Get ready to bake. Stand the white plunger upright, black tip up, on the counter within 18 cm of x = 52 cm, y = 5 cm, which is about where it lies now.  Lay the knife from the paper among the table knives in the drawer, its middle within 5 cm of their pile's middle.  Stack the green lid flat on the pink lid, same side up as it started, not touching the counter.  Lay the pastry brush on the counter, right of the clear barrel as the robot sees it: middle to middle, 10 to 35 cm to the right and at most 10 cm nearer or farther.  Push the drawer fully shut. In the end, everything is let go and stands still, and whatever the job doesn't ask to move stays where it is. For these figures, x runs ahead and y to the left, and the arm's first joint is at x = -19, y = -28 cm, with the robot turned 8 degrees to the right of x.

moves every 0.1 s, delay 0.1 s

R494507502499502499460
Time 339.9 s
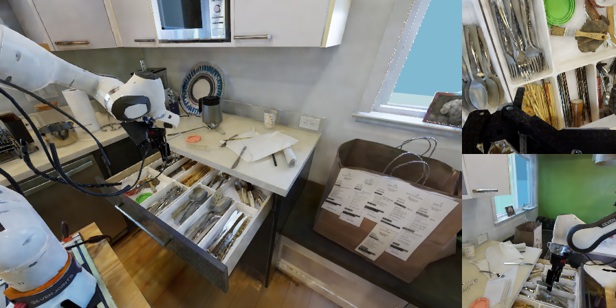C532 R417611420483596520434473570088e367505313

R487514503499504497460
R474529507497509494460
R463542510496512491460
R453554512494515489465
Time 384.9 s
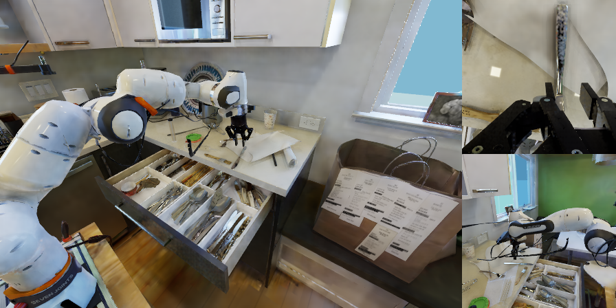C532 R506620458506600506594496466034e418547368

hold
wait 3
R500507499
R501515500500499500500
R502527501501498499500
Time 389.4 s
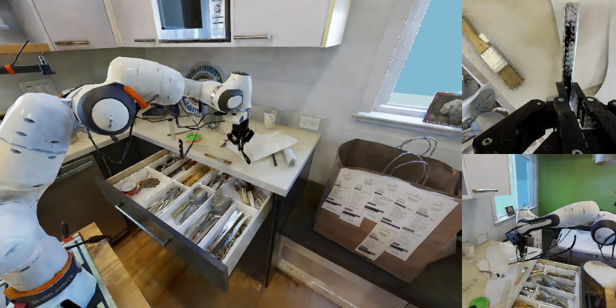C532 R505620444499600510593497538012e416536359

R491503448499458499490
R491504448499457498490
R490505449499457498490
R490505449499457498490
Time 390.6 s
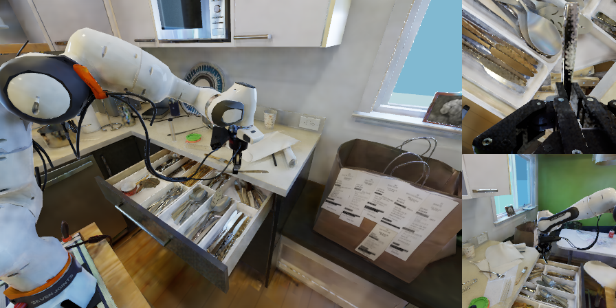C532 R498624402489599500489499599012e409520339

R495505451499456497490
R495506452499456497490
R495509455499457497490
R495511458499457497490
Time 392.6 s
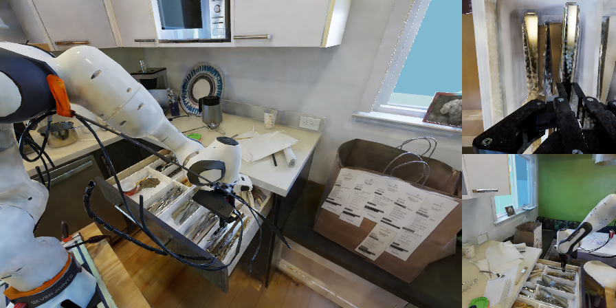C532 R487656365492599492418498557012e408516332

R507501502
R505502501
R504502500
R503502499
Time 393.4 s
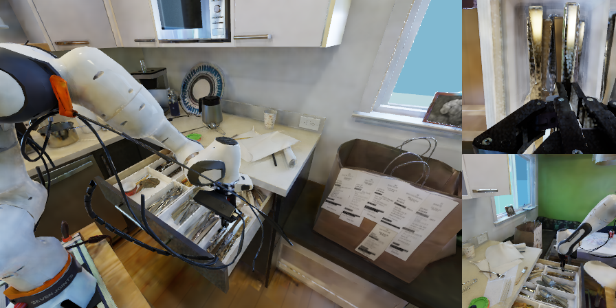C532 R488656366495600492417500556012e408517333

hold
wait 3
R499509500
R499517500
R500532500
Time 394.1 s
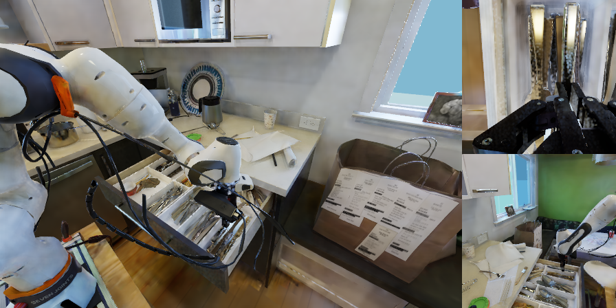C532 R488657366495599491417500555012e409518333

R500543500
R501542500
R501537500
R502527501
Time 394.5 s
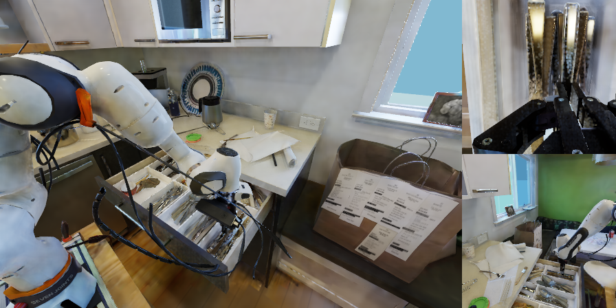C532 R488669365494599491417500555012e415522335

R503519502
R503510502
R502504501
R502500501
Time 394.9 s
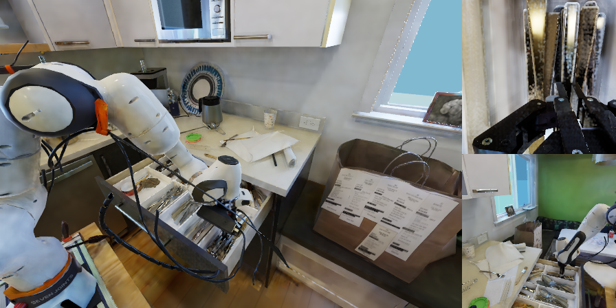C532 R488674366494599491417500555012e418524337

hold
R501499501500501499516
R500499500500501500516
R500499500500501500516
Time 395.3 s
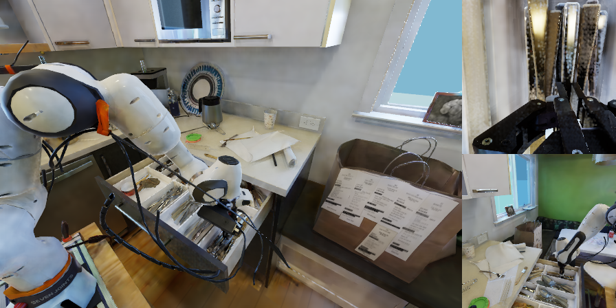C532 R489674366494599491417500555020e418525337

R499499500500501500508
hold
hold
hold
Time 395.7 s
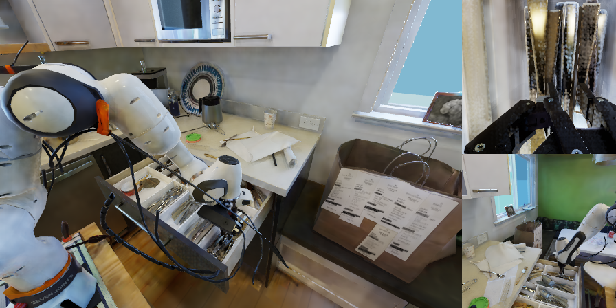C532 R489674366494599491417500556028e418525337

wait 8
R499490499
R499481499
R498461498
R496444497
R492426494
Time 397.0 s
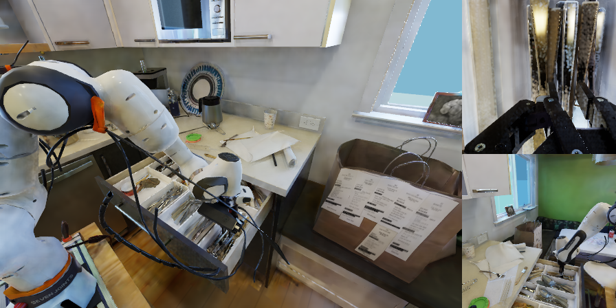C532 R490668366495600491417501556028e414521335

R489415491
R477419475504500499500
R466428461508499497500
R453453443512499494500
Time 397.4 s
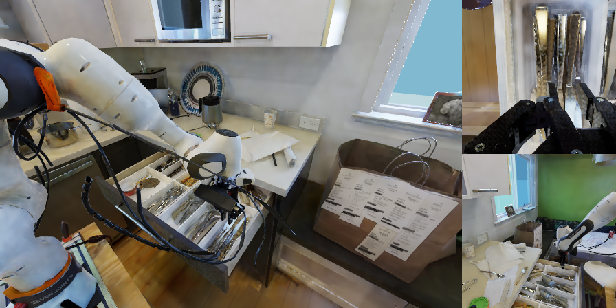C532 R490647364497600492418502557028e402514330

R444472430514498493500
R441488426516498490500
R441495425516498489500
R444508431516498488500
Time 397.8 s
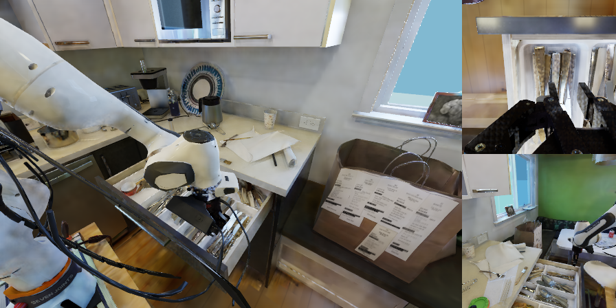C532 R475639343503600507418498557028e380506317

R448517436516498487500
R463539457511498489500
R477558476506498493500
R492565495502498496500
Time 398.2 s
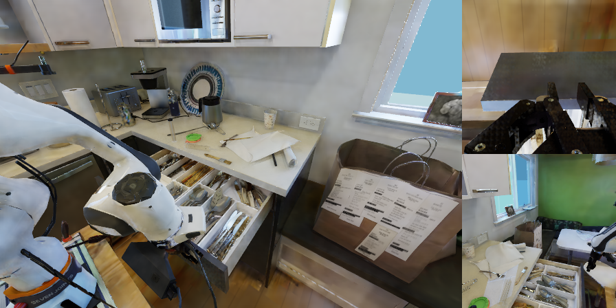C532 R462647327513596523418497558028e372505310

R503567500497498498500
R515554501494498499500e579515567
R523541502493497499500e565516565
R525527499493497498500
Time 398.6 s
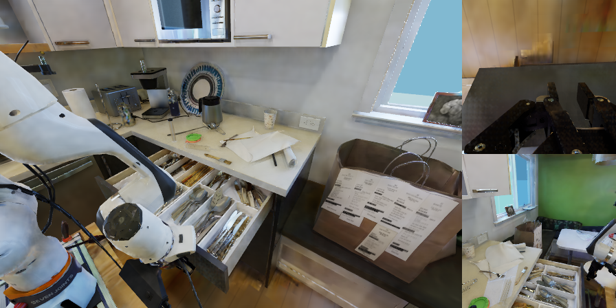C532 R459662331514596526418496558028e386507316

R521516497494497499500
R516507495496498498500
R512502494
R510500495
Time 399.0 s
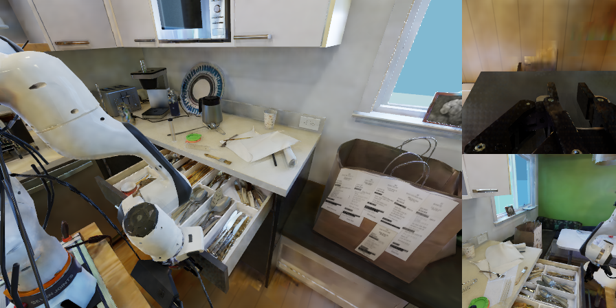C532 R462666331513597522417498556028e394509325

R509500495
R508500496
R505501497
R502502498
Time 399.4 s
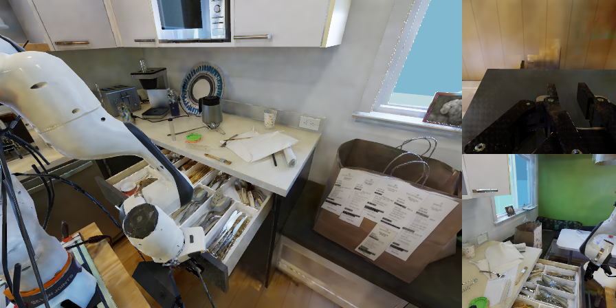C532 R464665330515597522417500556028e394509325

R501502499
hold
hold
hold
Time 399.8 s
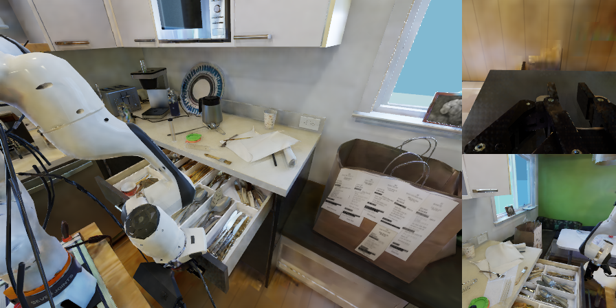C532 R464666329515597521417500556028e395510326

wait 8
R503499505
R507499511
R512499518501501500500
R516500523502501500500
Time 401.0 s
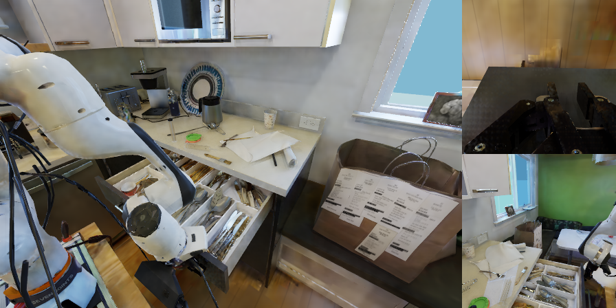C532 R466665332515597522417501555028e395510327

R521503530503501499500
R528503541505501498500
R537503555507500496500
R544503565509499496500
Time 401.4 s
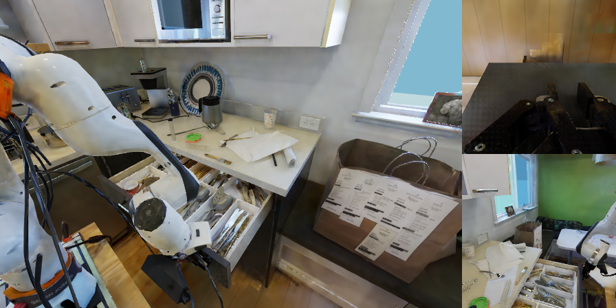C532 R469666336517596522418501557028e397511330

R549504572510498495500
R551504575510497495500
R551505576510498494500
R550506574509498494500
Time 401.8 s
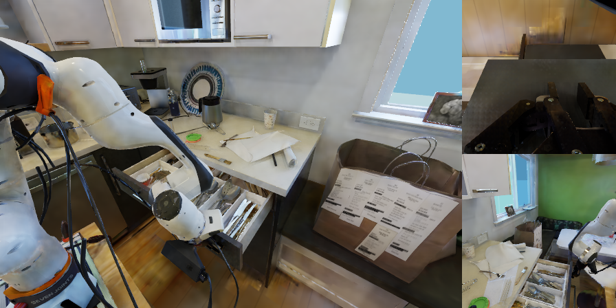C532 R481666355522592531418500557028e402516338

R549506572509498495500
R548507570509498495500
R547508569509498495500
R547508568509498494500
